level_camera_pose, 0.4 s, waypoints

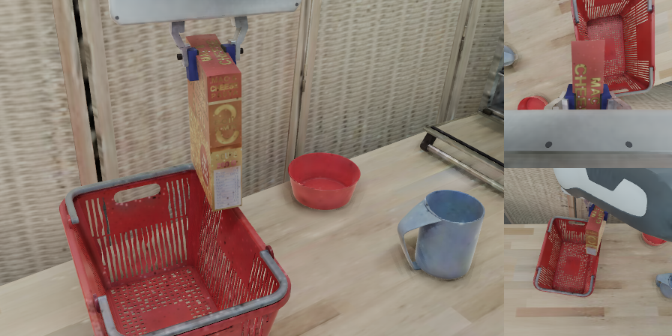R -43 245 612, 5 98 -18, -96 0 -27, 28. Camera 558, 0 52 85, 100 -1 0
R489561403505598482404500473028

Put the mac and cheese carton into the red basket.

R477561382507598482406500466024
